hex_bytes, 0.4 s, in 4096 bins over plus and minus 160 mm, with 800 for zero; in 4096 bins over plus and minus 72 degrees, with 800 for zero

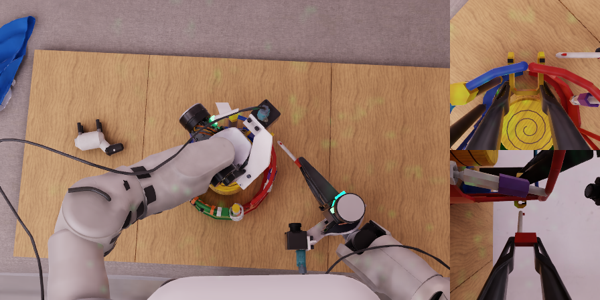R 116 955 144, -60 0 80, 2 -100 1, 18. L 41 951 184, 38 85 35, 67 0 -74, 29. Camera 1058, 0 98 18, 100 0 0

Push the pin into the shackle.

800800800800800800FFF8387FF819800800800FFF
